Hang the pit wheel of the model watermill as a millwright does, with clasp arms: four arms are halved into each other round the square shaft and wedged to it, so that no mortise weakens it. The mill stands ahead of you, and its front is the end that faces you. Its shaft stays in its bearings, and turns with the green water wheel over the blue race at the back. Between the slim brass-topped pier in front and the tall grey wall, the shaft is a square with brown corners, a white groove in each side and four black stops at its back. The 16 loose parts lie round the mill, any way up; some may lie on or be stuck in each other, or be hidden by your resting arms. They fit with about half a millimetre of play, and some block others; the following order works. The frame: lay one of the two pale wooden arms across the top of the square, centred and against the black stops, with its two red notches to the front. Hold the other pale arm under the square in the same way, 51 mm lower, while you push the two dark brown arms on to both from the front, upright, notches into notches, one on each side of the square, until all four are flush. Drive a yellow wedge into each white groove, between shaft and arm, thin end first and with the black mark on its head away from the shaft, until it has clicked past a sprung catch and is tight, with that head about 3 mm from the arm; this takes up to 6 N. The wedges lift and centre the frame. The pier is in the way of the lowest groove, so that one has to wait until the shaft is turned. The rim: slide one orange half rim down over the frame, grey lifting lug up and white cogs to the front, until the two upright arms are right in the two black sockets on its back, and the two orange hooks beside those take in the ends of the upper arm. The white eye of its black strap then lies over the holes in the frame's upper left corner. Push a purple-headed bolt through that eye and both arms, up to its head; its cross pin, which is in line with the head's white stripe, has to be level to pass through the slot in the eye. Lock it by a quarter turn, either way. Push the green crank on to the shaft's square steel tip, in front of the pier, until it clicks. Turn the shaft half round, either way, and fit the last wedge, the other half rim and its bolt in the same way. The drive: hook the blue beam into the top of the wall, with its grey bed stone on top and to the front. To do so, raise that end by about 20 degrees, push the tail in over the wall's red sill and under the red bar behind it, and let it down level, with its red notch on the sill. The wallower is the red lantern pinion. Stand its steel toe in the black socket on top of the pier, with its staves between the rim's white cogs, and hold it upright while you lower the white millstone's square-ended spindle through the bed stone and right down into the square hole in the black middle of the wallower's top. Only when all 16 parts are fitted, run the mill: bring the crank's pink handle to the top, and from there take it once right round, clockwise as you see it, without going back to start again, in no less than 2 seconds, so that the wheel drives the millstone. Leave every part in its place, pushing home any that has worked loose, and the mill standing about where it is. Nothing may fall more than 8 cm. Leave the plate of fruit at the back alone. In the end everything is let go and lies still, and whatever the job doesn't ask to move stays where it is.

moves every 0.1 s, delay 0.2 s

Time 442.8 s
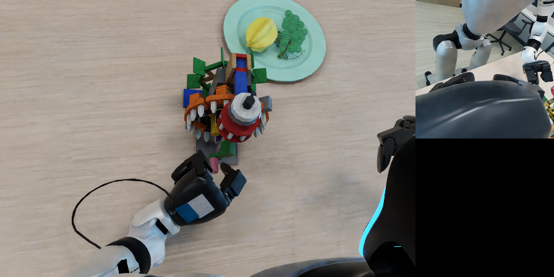C563 R600636301438536430422461548026e626614272 L535663310532555577587450499029e492631257

L501499501500500499473
L502499501500500499473
L502499501500500499484
L501500501500500500491
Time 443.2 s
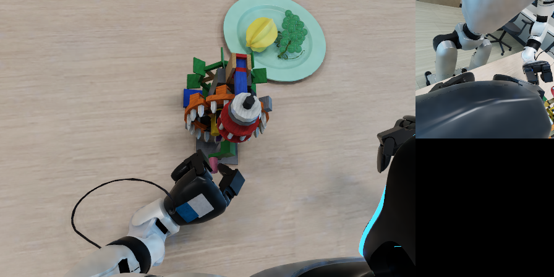C563 R600636301438536430422461548026e626614272 L535663310533555577587450499013e493632258

L501500501500500500491
L501500500500499500491
L500499501
hold
